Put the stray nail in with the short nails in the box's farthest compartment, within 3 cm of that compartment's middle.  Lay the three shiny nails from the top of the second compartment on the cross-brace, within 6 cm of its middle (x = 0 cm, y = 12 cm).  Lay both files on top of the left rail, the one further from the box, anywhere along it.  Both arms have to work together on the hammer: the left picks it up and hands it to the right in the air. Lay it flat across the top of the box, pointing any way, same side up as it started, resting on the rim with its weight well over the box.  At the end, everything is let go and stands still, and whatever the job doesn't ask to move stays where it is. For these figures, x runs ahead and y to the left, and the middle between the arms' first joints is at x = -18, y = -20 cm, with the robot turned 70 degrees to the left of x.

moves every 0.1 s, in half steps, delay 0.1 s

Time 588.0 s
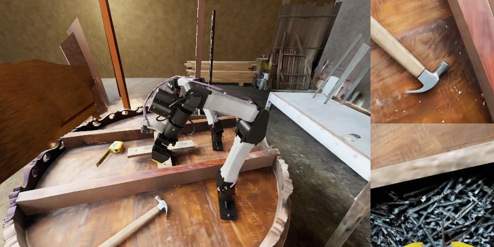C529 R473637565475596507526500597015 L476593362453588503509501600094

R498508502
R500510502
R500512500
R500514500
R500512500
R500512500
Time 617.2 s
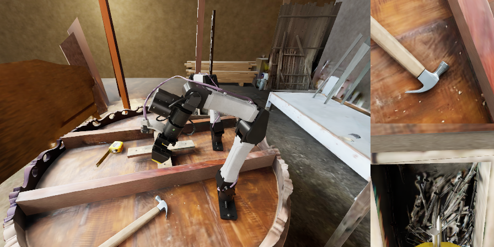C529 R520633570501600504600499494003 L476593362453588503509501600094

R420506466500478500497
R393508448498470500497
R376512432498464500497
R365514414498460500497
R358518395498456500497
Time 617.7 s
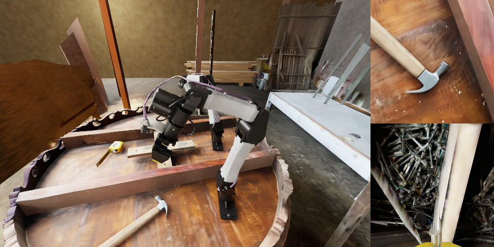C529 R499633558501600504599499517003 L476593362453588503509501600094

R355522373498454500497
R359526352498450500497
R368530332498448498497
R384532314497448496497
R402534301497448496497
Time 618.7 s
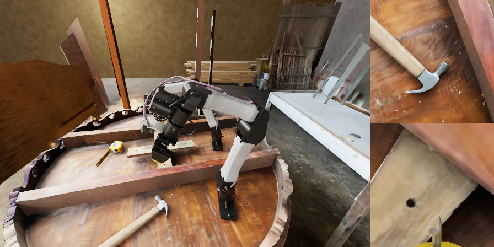C529 R457636481494600503556501583003 L476593362453588503509501600094

R515540328501458492497
R527542348501464492497
R532542369503470491497
R532542396503476491497
R526540423503482491497
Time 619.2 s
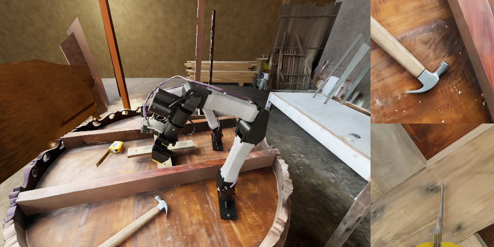C529 R461637448493600501530501595003 L476593362453588503509501600094

R519540454503490491497
R511540480505496491497
R507540495505498491497
R506538499505500491497
R506538499505500491497
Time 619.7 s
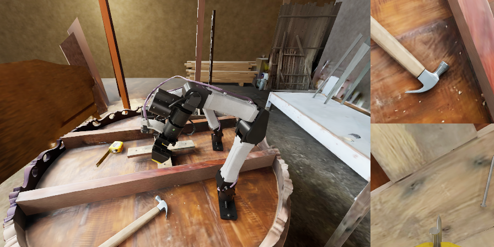C529 R463637443492600500526502596003 L476593362453588503509501600094

R506536499505500491497
R506536499505498491497
R506534499503498491497
R504524499503498493497
R502510498
hold
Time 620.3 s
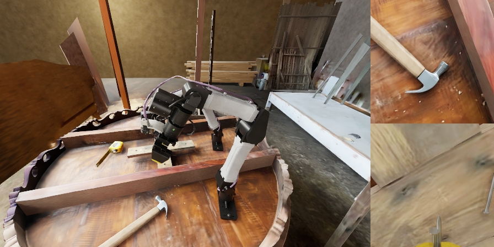C529 R464642443497600502526498597003 L476593362453588503509501600094

hold
hold
R498496500
hold
hold
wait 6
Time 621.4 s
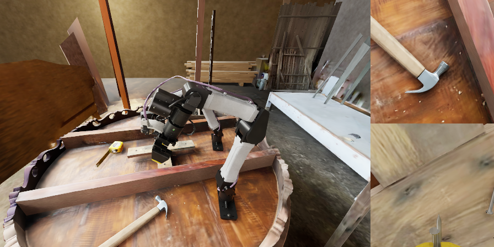C529 R463641443496600502526499597003 L476593362453588503509501600094

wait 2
R502514502
R500524502
R500532502
R502532502
R500530502
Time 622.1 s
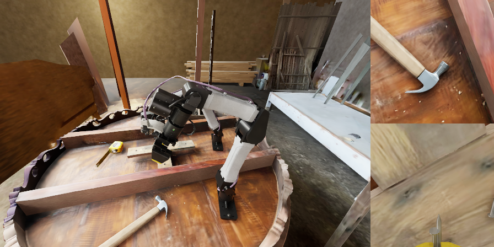C529 R464644443496600502526499597003 L476593362453588503509501600094

R498528500
R500530502
R500532502
R500532502
R500528502
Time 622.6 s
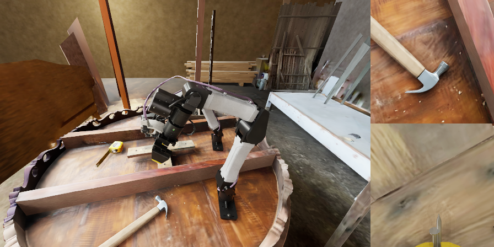C529 R464647443496600502526499597003 L476593362453588503509501600094

R500522502
R500516502
R500514502
R502512502
R502512502
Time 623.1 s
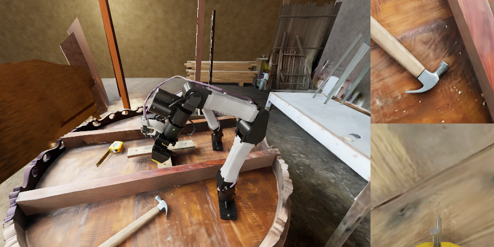C529 R463648443496600502526499597003 L476593362453588503509501600094

R502510502
R502508502
R500504502
hold
hold
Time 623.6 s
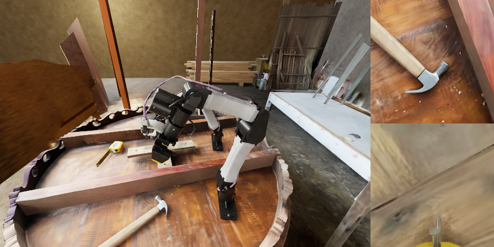C529 R464650443496600502526499597003 L476593362453588503509501600094

hold
R500500500500500500515
R500500500500500500515
R500500500500500500512
hold
hold
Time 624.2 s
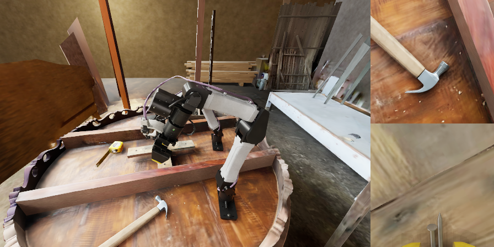C529 R464650443496600502526499597017 L476593362453588503509501600094

hold
R500476500
R500452500
R500452500
R500462500
R507482503
R507486503
R504486501
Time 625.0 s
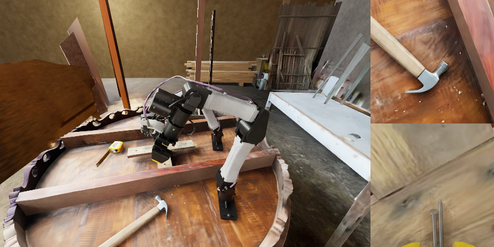C529 R464645443497600503526498597017 L476593362453588503509501600094

R502486500
R500486500
R498486498
R498490498
R500494500
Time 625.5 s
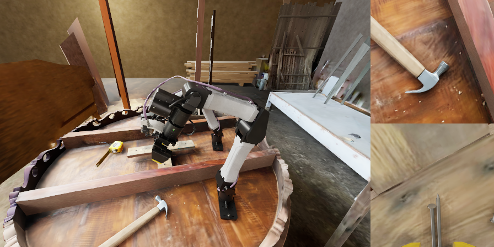C529 R464644443497600503526498597017 L476593362453588503509501600094

hold
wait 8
R497496507
R490496524498504500500
R480496552498508498500
R469494586496514499500
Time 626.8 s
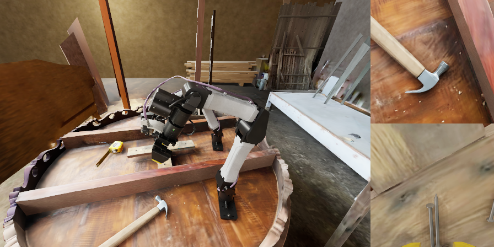C529 R463644445497600503527498596017 L476593362453588503509501600094

R464490617496518499500
R463486639494520499500
R470484659492520499500
R481484675490522498500
R499488688488522498500
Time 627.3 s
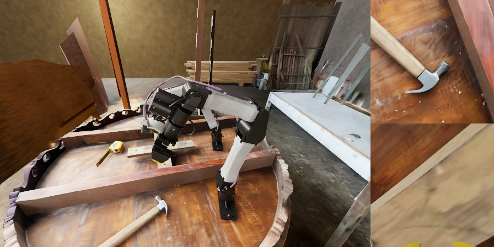C529 R455640478496600501546501589017 L476593362453588503509501600094

R517490698488522498500
R537496699488522498500
R555498696488520500500
R572502687486520500500
R586506675486518500500
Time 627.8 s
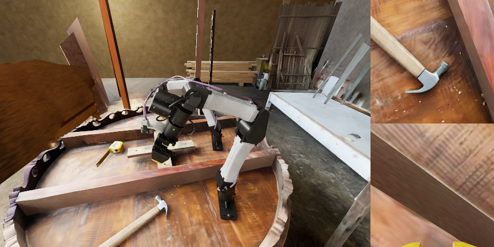C529 R464635524492600500566505575017 L476593362453588503509501600094

R594508659486518502500
R599512638486514502500
R597514616486512502500
R588514594488510504500
R574516571488508504500
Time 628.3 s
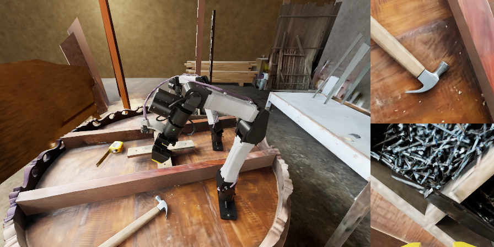C529 R488631557489599500579508561017 L476593362453588503509501600094

R556518548488504504500
R528520526488498504500
R505524509488496504500
R490524500488496504500
R486524498488496504500
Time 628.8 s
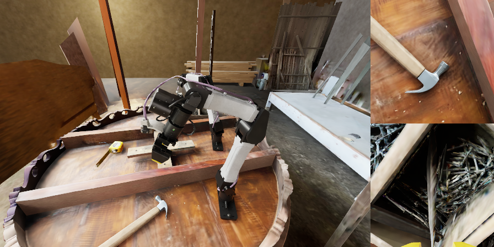C529 R497630564488599500581510558017 L476593362453588503509501600094

R488524498490498502500
R488526498490498502500
R488526498490498502500
R490522500492498501500
R494512499
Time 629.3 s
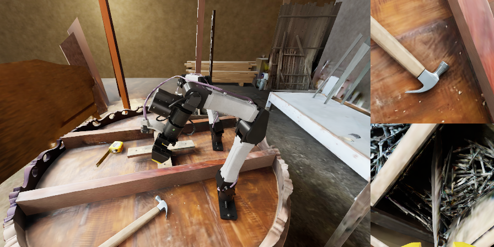C529 R496633563488599496580512559017 L476593362453588503509501600094

R496502499
R498496500
hold
hold
hold
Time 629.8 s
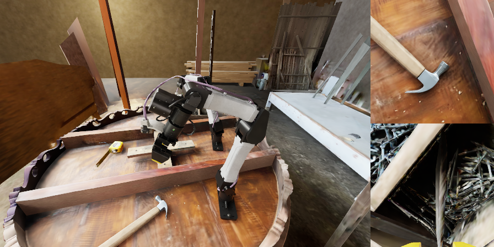C529 R495634563487599495580513559017 L476593362453588503509501600094

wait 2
R498520498495500497500
R497540494491500493500
R497538494493500493500
R497548494493500495500
R497548494495500497500
R497552496
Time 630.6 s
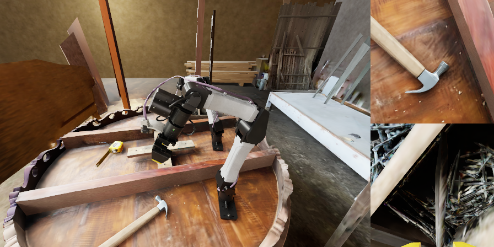C529 R496639563489599492580514559017 L476593362453588503509501600094

R496540499
R496536501
R496536501
R498536498
R497536496
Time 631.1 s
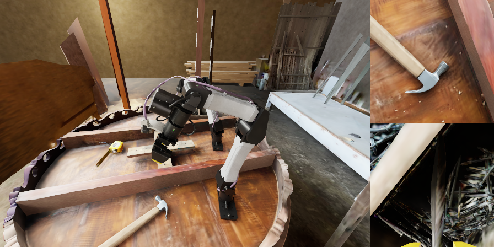C529 R495643563489599492580514559017 L476593362453588503509501600094

R497536496
R497536496
R497532496
R497526496
R497520496
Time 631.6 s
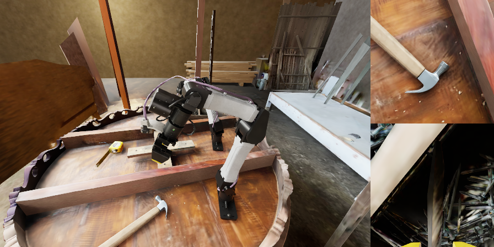C529 R495646563489599492580514559017 L476593362453588503509501600094

R499518496
R499518494
R499516494
R499512496
R500506498
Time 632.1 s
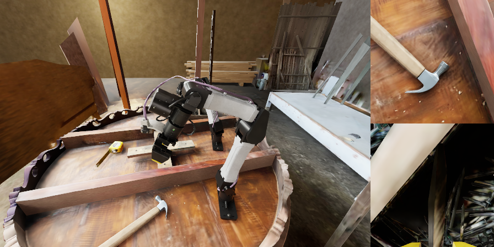C529 R495648562490599491580514559017 L476593362453588503509501600094

hold
hold
hold
hold
R502500500500502498489
R502500500500502498489
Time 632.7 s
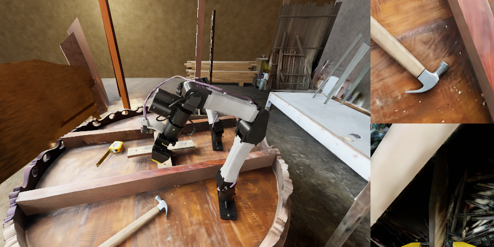C529 R495649562490599491580514558011 L476593362453588503509501600094

R502500500500500498495
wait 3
R502470500502500502500
R502440500505500503500
R502412500507500505500
R500392502509500507500
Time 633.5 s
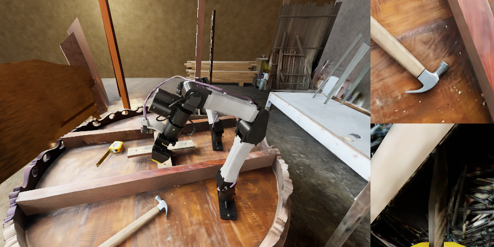C529 R495645563490599491580513558008 L476593362453588503509501600094

R502412500509500507500
R502436498507500507500
R501458496505500505500
R499460496507500507500
R498460500507500507500
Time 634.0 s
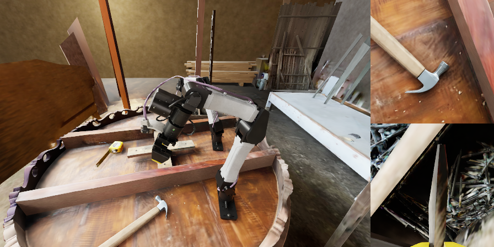C529 R495639562490599491581513558008 L476593362453588503509501600094

R498462500507498507500
R498464500507498507500
R498472500507500507500
R498484500
hold
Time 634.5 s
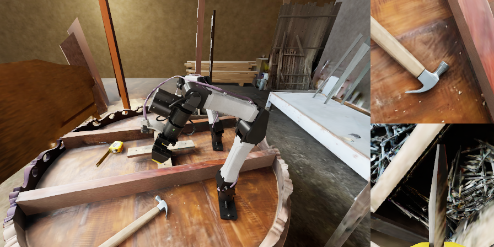C529 R495633562487599496580513558008 L476593362453588503509501600094

R498508502
R498512502
R498510502
R500510502
R500510502
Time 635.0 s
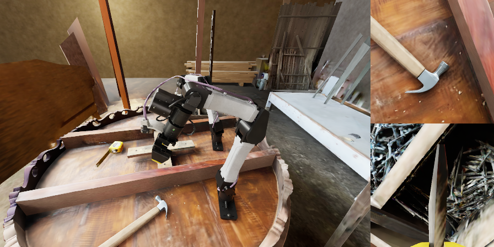C529 R495633563486599496580513559008 L476593362453588503509501600094

R502510500
R502510500
R502508500
R500504500
R500504500
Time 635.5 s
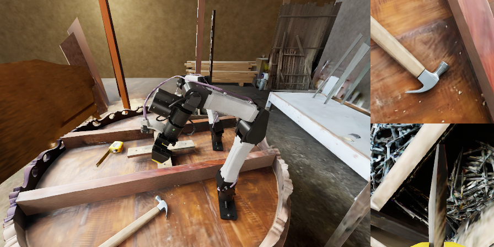C529 R495634562487599496580513559007 L476593362453588503509501600094

R500504500
R496504499498498498500
R484504488498496498500
R468504475499492496500
R447504456499488496500
R427504436501484496500
R419506420503482493500
R412506404505480493500
R409506387507480493500
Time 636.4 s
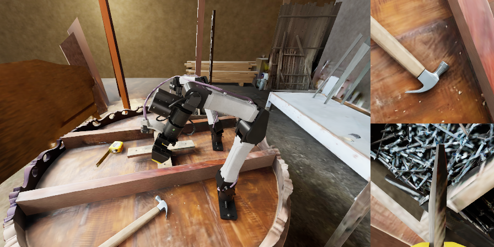C529 R480635548489599494570512570007 L476593362453588503509501600094

R409502371509478495500
R412498354510476496500
R418490341512476500500
R428484327514474502500
R441480315515474504500
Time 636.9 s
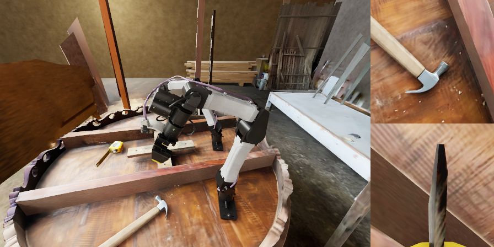C529 R461639514495600493551508585007 L476593362453588503509501600094

R455476305515472508500
R474478298516472510500
R494478294516474512500
R511478296514474514500
R528478301512474514500
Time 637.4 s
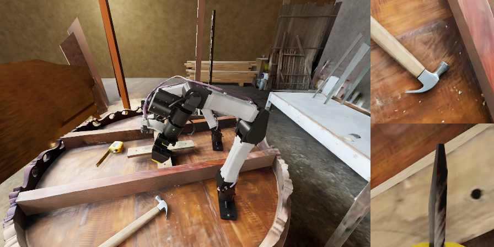C529 R456640468496600498524503597007 L476593362453588503509501600094

R545478309511476517500
R561478318509476517500
R575478330507476519500
R583478345505478519500
R589478360503480520500
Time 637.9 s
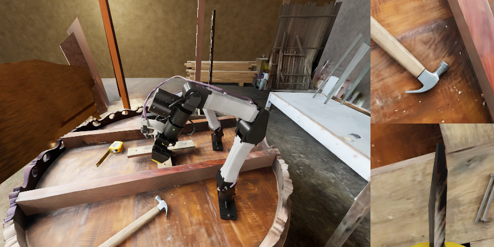C529 R472641426492600500497500600007 L476593362453588503509501600094

R592476376501482520500
R593476394499484520500
R587476411497486519500
R580476427497490519500
R566476441497492517500
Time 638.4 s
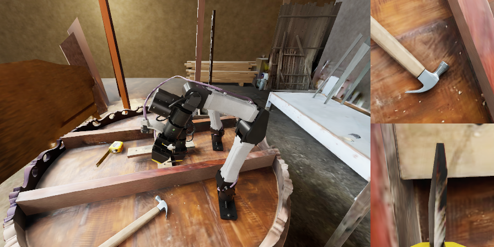C529 R494641402487599499477499597007 L476593362453588503509501600094

R554476457497496517500
R538476472496498515500
R520474487496502513500
R503474495496504513500
R492474501496506513500
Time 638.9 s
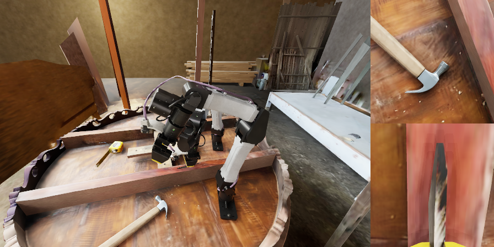C529 R504641395485599497472498596007 L476593362453588503509501600094

R490474504496504513500
R490476504496504511500
R492476503498504510500
R492474503498504510500
R492478503497502509500
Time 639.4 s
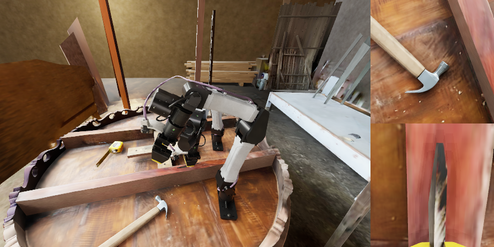C529 R503640395483598497473498596007 L476593362453588503509501600094

R496484501497502507500
R498492500
hold
R500504500
R500504500
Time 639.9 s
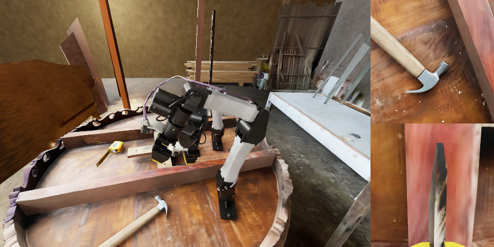C529 R502638395479598496474499597007 L476593362453588503509501600094

R500504500
R500504500
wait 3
R500512502
R501518504
R499522504
R496516503
R494512499
R494512499
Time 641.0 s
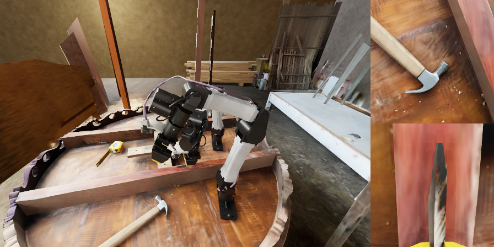C529 R503642396480598497474498597007 L476593362453588503509501600094

R496512501
R496506501
R496502499
hold
hold
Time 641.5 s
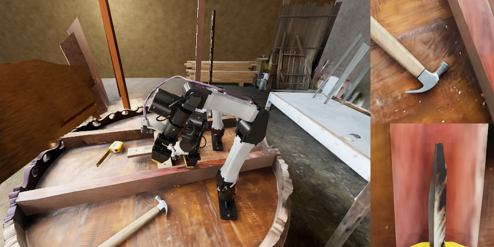C529 R503643396479598496474499597007 L476593362453588503509501600094

hold
R498500502502498500526
R498500502502498500526
R500500500502498500516
hold
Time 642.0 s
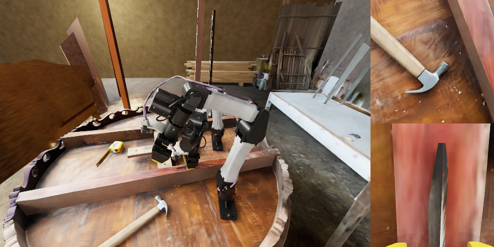C529 R503643396479598496474499597032 L476593362453588503509501600094

hold
hold
R500484500
R500468500
R498454498
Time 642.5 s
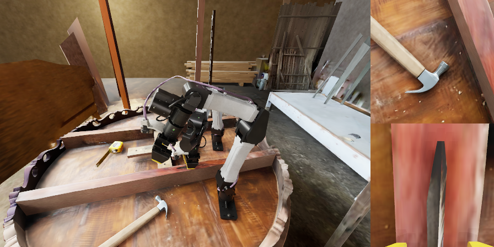C529 R503642396480598496473498596032 L476593362453588503509501600094

R498450500
R501466504
R503482508
R503496508
R501496504
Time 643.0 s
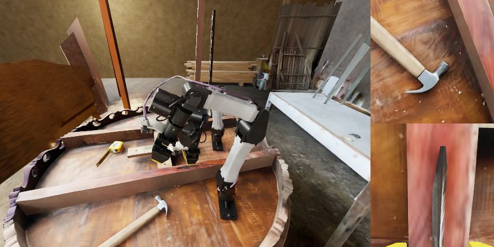C529 R503636396480598496473498596032 L476593362453588503509501600094

R500496500
R500496500
R498496498
R498496498
R498496498
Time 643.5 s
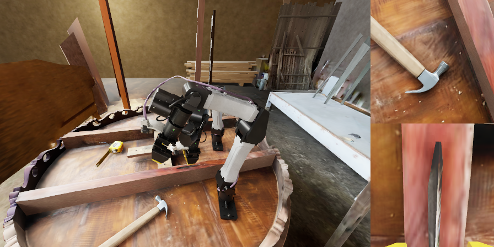C529 R503635396480598496473498596032 L476593362453588503509501600094

hold
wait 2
R496500503
R483500509500502498500
R467500521
R447500537500504498500
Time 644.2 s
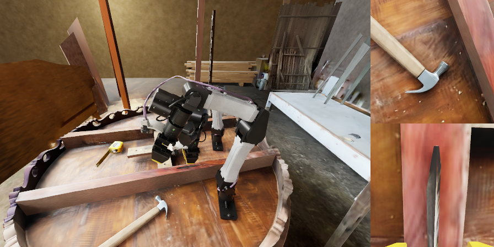C529 R500635398479598496475498597032 L476593362453588503509501600094

R433502551501504496500
R423502563501502494500
R415500576501502494500
R409500591499500492500
R406504608499500492500
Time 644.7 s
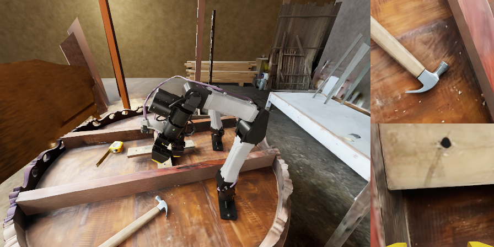C529 R482634413480598500483497599032 L476593362453588503509501600094

R406504624498500490500
R411504640499498492500
R418504650497498492500
R431508665496496490500
R442508675495496493500
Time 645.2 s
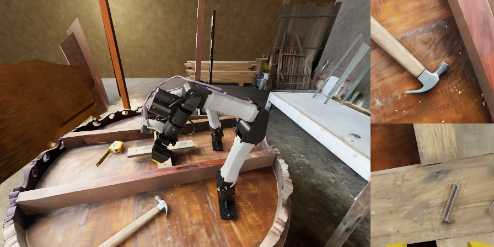C529 R462633447482598502494497600032 L476593362453588503509501600094

R455506681493496493500
R473508686493496495500
R489508686491494497500
R507508685492494499500
R520508679492494499500
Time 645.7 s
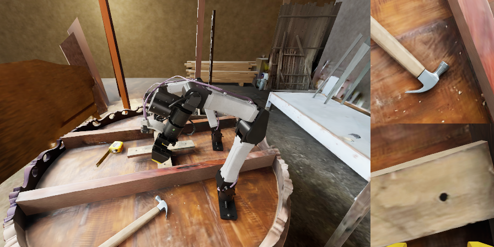C529 R456632492483599503504498600032 L476593362453588503509501600094

R533506673492492501500
R545506661492492503500
R558508649492492503500
R563506634493492505500
R565506619493492507500
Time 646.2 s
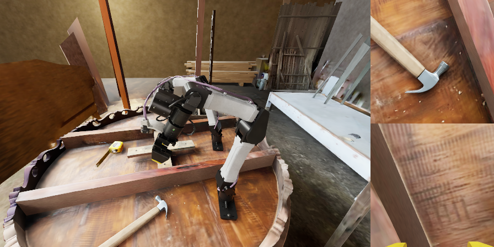C529 R468630531482598504511498599032 L476593362453588503509501600094

R564508601493492507500
R560508584495492507500
R551508567495492507500
R540508550493492507500
R525508532493490507500
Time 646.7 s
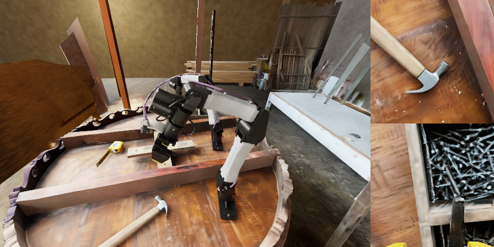C529 R484629552480598506515497599032 L476593362453588503509501600094

R512510514493490505500
R498512498493490505500
R491512491491492505500
R488512490491494505500
R488512490491496505500
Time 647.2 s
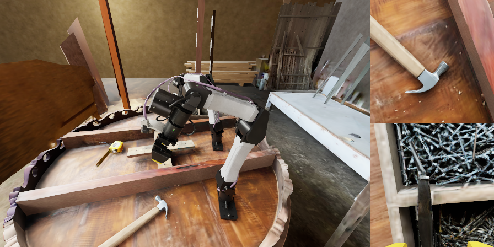C529 R487629555479598506512496599032 L476593362453588503509501600094

R486512488490496504500
R486512488490496504500
R491510491492498503500
R495506495
R497502496
